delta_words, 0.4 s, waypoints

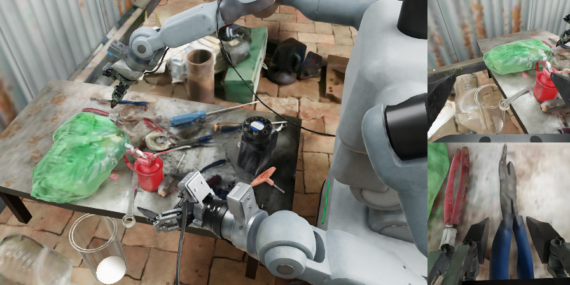R -347 841 996, -49 87 10, 21 0 98, 44. L -120 613 445, -81 26 53, 56 4 83, 101. Camera 859, 0 72 69, 100 0 0

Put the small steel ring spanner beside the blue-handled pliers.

R right 2 up 44 near 1 tipaway 0
